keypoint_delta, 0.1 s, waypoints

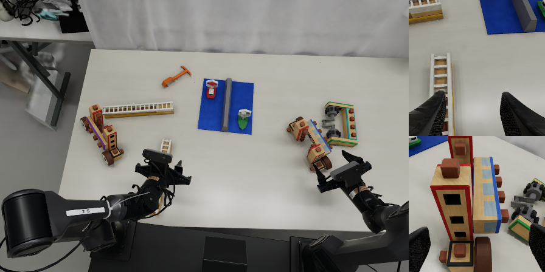R 418 853 281, -22 48 85, 88 -28 39, 93. L -89 839 270, 22 68 70, 97 -4 -26, 51. Camera 950, 2 92 39, 100 -2 0

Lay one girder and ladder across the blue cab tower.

R499499501497504498505500502 L477519507485501510491497500
